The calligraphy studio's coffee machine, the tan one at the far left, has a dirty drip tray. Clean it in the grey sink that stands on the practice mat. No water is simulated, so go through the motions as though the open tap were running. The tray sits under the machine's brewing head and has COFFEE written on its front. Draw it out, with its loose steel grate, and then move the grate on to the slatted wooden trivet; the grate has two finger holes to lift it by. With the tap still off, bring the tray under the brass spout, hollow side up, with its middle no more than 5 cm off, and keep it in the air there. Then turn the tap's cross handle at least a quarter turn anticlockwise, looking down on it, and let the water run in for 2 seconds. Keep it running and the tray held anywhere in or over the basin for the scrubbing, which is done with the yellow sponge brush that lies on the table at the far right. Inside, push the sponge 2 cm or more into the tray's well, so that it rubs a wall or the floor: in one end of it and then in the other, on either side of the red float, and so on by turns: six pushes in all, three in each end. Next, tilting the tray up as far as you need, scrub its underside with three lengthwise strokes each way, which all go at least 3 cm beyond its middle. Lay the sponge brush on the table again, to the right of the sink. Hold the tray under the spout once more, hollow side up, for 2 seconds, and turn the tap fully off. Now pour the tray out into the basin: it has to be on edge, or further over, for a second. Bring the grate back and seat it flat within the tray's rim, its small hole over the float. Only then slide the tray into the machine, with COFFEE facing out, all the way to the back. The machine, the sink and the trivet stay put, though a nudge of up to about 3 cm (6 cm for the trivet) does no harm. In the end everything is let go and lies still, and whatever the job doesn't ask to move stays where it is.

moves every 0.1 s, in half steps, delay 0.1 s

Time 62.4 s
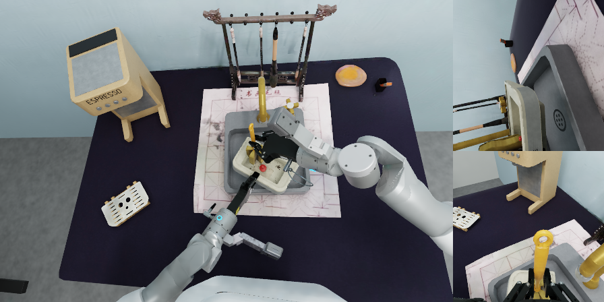C568 R494650314424547545551499586011e610639239 L494686298551534579481594471024e399659194

R541474464
R550476463
R555486466498502502490 L486500501496498496490
R563494467498504504490 L472498501491496491490
R571500465496506502490 L464494500491494489490
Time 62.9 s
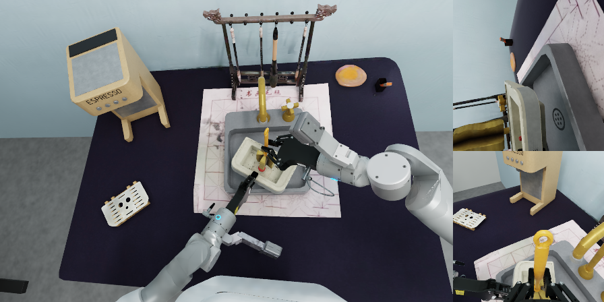C568 R504644307423545546551500586011e617632230 L493686299551535579484594469024e398658194

R548504477 L478496498495496494490
R549502489494508505490 L478496498493494493490
R559496492493512513490 L472494499490492485490
R578502494489518511490 L464490500490488483490
R552508495492512505490 L478496498493494491490
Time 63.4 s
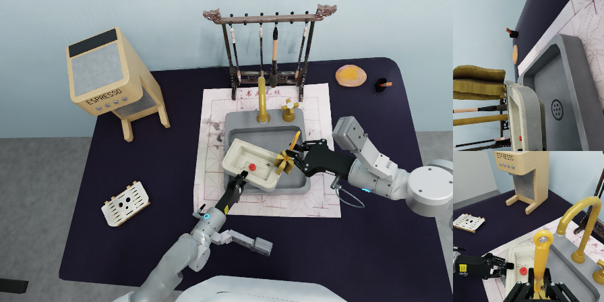C568 R518642303424541550558508581011e626615214 L486684299549535579496592461024e396655190

R552510499491514507490 L490494501494490484490
R561502502488520517490 L496490504495482474490
R555512503489516509490 L498494502496486480490
R537520510487518509490 L500498502494486481490
R526514521486524520490 L499492506493480475490
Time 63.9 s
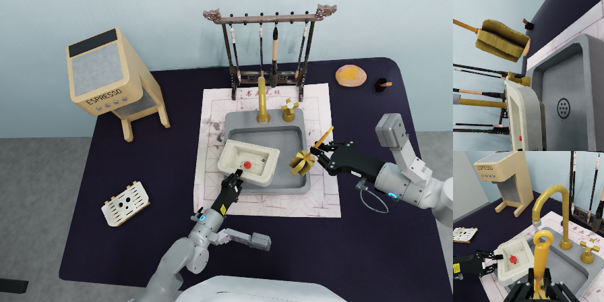C568 R531642304427538557567520571011e628594206 L483682300546531583515590458024e399655185

R519518532484526524490 L499490508493476469490
R510520537484526524490 L503492506493476469490
R500518538485528526490 L503494506493476469490
R498516538485528526490 L502492504491478467490
R498516536485526526490 L502492504491478467490
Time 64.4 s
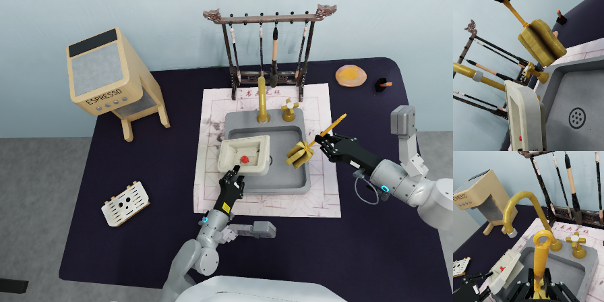C568 R535647313436533570576542550012e628602208 L483679302535525590546579460024e411658178

R500514538487526525490 L501490506493476469490
R500516538487526525490 L503490506493476469490
R498516536487526525490e483584510 L503492506493478469490
R487510527488520521490e479578510 L503492506493478467490
R478502518492514517490 L505490506493478467490
